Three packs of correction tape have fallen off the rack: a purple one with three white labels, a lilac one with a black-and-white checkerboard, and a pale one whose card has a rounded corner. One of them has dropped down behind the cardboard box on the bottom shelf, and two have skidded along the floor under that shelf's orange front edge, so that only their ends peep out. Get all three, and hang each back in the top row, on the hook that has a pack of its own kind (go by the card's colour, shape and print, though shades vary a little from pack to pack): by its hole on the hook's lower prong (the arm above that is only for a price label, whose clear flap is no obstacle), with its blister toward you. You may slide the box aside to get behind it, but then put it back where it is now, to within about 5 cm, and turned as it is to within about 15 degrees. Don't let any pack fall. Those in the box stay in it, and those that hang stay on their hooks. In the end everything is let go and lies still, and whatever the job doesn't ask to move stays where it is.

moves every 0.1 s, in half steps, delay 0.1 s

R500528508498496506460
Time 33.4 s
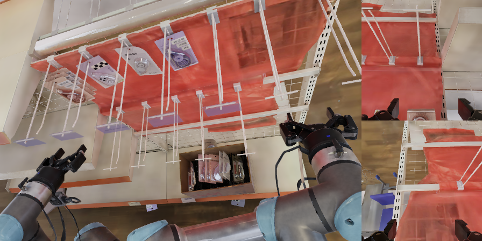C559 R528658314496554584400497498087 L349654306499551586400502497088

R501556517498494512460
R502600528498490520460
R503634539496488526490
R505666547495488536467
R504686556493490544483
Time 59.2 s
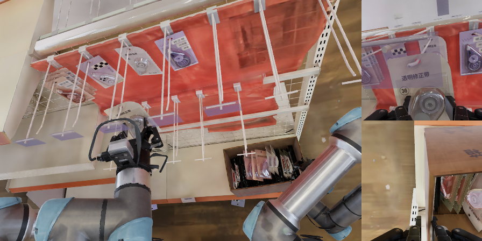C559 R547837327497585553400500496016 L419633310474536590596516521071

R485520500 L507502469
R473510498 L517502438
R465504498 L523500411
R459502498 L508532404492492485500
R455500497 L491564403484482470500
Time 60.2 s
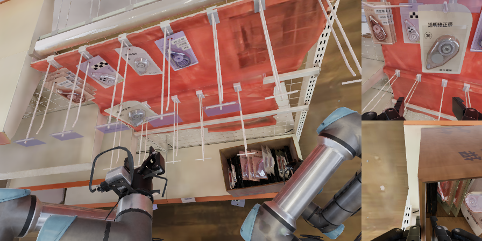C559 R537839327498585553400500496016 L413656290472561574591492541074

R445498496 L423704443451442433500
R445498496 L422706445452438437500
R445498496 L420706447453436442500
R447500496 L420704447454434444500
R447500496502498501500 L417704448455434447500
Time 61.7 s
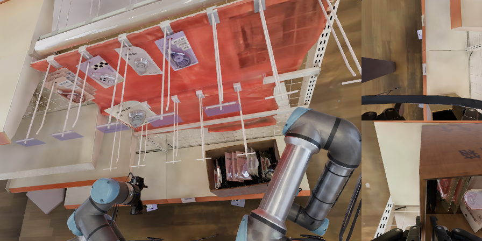C559 R516837326498583556400500496016 L372744273497600503489497599074

R449500497510498501500 L369658490490404470500
R449498497512498502500 L369648490492404472500
R447498496512500502500 L367642491493404475500
R447498496512500502500 L367638491492404477500
R447498496512500502500 L366636489498406480500
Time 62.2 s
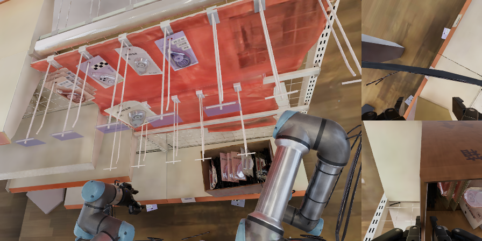C559 R509837326498579561400500496016 L353767273511599500442507581074

R447498496512500502500 L366636487501408482500
R449498497512500502500 L362638481505410485500
R449498497512500502500 L359640476508408488500
R449498497510500501500 L356646471510408488500
R449498497510500501500 L353652468512408489500
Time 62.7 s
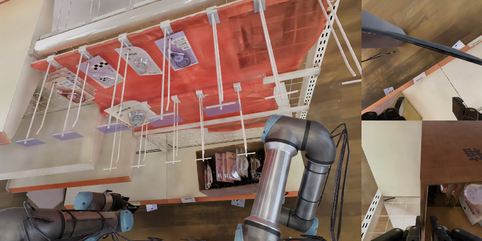C559 R501836326498575566400500496016 L332788271518598508412513545074

R449498497510498501500 L355662467513412485500
R448498499512498502500 L358668466513418483500
R448498499512498502500 L364676467515424479500
R449498497512500502500 L369682471515430477500
R447498496512500502500 L376688473518436480500
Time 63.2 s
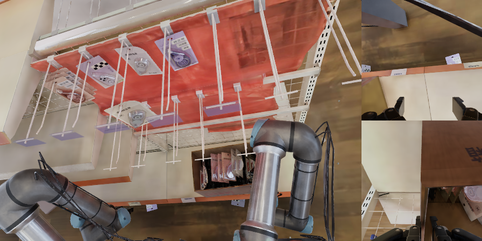C559 R493836326497571571400500496016 L309815266520595524402521501074

R447498496512500502500 L384692476522438484500
R447498496512500502500 L396700479527444494500
R449498497512500502500 L406704480531448501500
R449498497512500502500 L422710487537458515500
R449498497512498502500 L436714491542466527500
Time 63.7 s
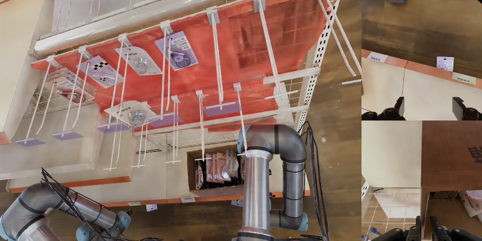C559 R486835326497566575400500496016 L293845264513590542406525477074

R449498497512498502500 L452716498546474535500
R449498497512498502500 L464718502547480539500
R449498497510500501500 L481718509547484539500
R451498496510500501500 L494716513548488535500
R463498497508500500500 L506708521548492535500
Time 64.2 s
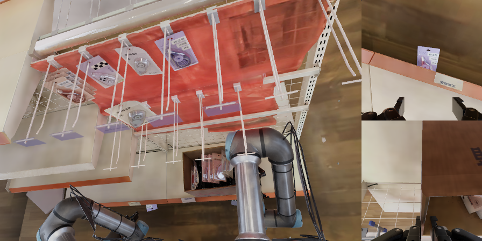C559 R480835325497562578400500496016 L287875265494579561405515471074

R474500496 L515698527547496533500
R484500497 L517684534543502532500
R490500497 L519672541538506532500
R494502498 L516652544531506528500
R496502499 L513634548524506524500
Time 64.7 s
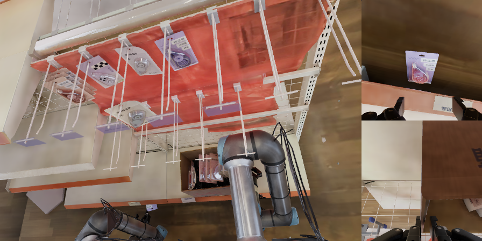C559 R477835325497560580400500496016 L289906271481560578404505473074

R496502499 L510594536516504517500
L505562525509502511500
L502532513505502506500
L502516507
L501506504
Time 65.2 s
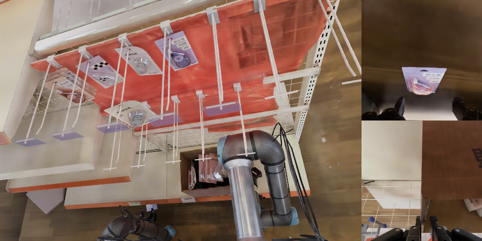C559 R477835325497560580400500496016 L290915274479555581403501474074

L499504502
hold
hold
hold
hold
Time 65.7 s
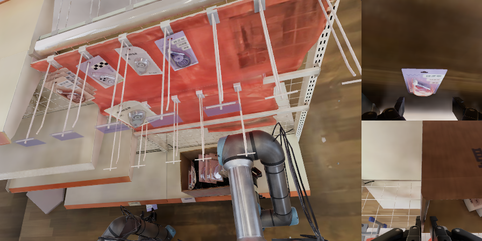C559 R477835325497560580400500496016 L290916274479555581403500475074

hold
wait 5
R498488491502500501516 L498516520502506501500
R498474485504502501516 L498532541502512501500
R498446472508506500516 L496552568504520501500
R497424461511510499516 L497568585504524501500
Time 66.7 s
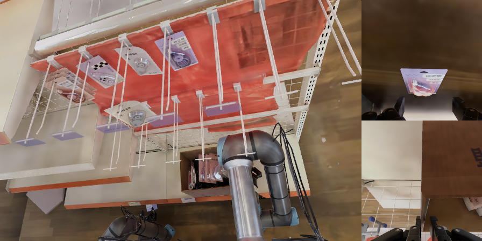C559 R476832324498559581400500497030 L289919279482554582402500479074

R468428434515508492500 L495560593504520501500
R436438408519504487500 L493548594502514501500
R405458379515496484540 L495532580500508500500
R384472358511490484540 L495520565
R375498345500484492540 L495512551
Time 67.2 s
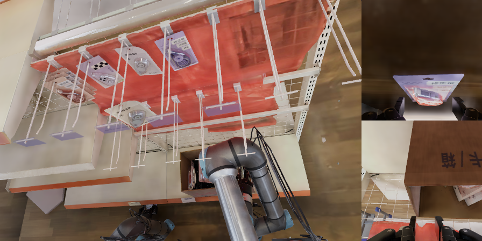C559 R468824312502553585400506499032 L288925291488553584401500486074

R373522339488480498540 L497508539
R382568352476480503525 L498506527500500500460
R390604365467480505509 L499504516500500500460
R405644394467482507500 L502504509500500500460
R414670418467486505500 L503504503
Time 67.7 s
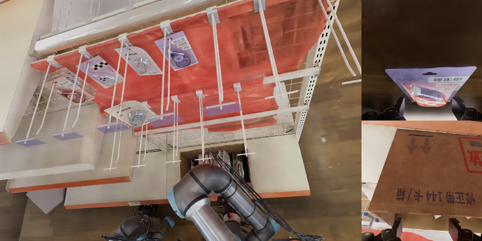C559 R449835289493562578401504487072 L287926296488553584401500486049

R426692440474490505500 L502504501500500500460
R434702455478494504500 L502504499500500500460
R445710469484502506500 L500498487500500500460
R451712475488506507500 L495494475500500500460
R467716479493514508500 L487494446500500500460
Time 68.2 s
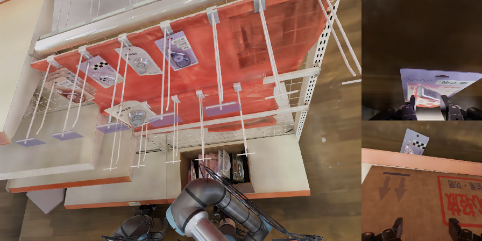C559 R440861283489570571401500484071 L288926295488552584401500486040

R479716479499520510500 L477492422
R501716475507526506500 L468492392
R519714470510530501500 L458494368
R540702470516536494500 L458496362
R556690473521540487500 L459500365
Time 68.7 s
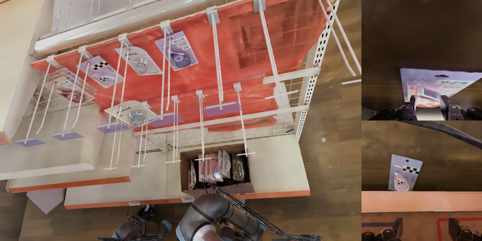C559 R439896279498568573400498499071 L283926279488553584401500486040

R559662491526546489500 L465500387
R558636509533550493500 L471502408
R544594513528538496500 L481500438500500500537
R530558511521526498500 L486500462500500500537
R517530505513516500500 L491500481500500500537
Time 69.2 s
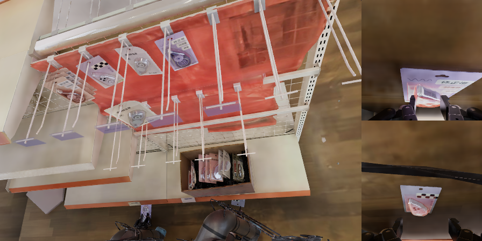C559 R446915280516558580402501519071 L279926266488553584401500486040

R510516503506508500500 L495498490500500500537
R506508500 L496494499486498498528
R504504499 L495490503475496494513
R502502499 L494486507455494491500
L493484508443492489500
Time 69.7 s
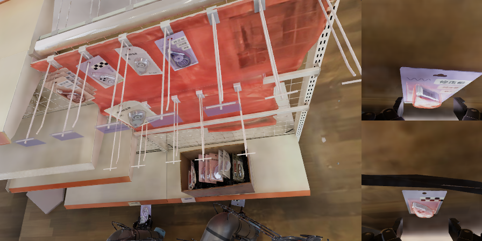C559 R447917280519556581403500523071 L279926265488559580401501485077

L495480511429490487500
L495478511419488484500
L495474511415488483500
L495474509413488484500
L495474509417490485500
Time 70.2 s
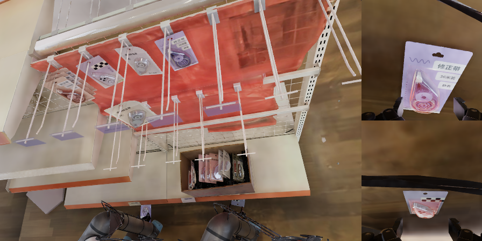C559 R447917280519556581403500523071 L278924267491586551402503479077

L495474509421490486500
L498478506442492491500
L499484504460494494500
L499488502478496497500
L499494502490498499500
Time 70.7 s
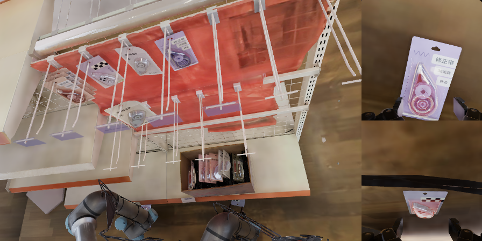C559 R447916280519556581403500522071 L278921268495598520403500474077

L499496502
L499498504
L499498504
hold
hold
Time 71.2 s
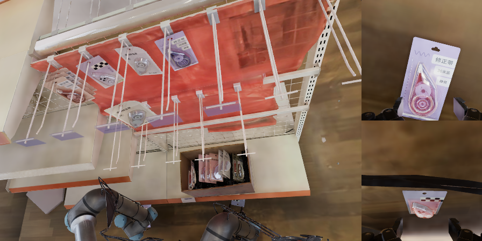C559 R447916280519556581403500522071 L277921268495598519404500474077

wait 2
L505510512499514502500
L510522524499526502500
L510532524499526502500
L511540520499520502500
L509538513500512500500
L506536508500506500500
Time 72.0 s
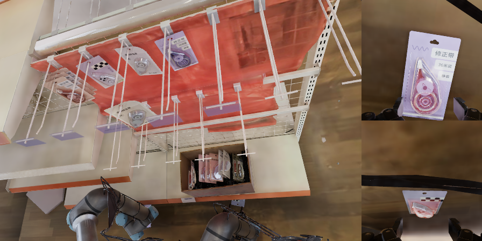C559 R447916280519556581403500523071 L278925272496598519401499483077

L505528504500502500460
L504520501500502500460
L502512499498500499460
L502508499
L502506499498500499460
